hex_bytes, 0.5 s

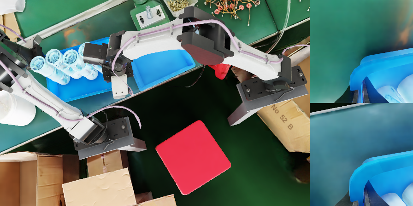R -256 797 293, -31 95 -2, -93 -31 -21, 3. L -541 793 364, 35 94 1, 92 -34 21, 3. Camera 830, -14 96 23, 99 14 0

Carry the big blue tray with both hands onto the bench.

7DD7FB8058007F0813FFF7EF7F280C800800800FFF
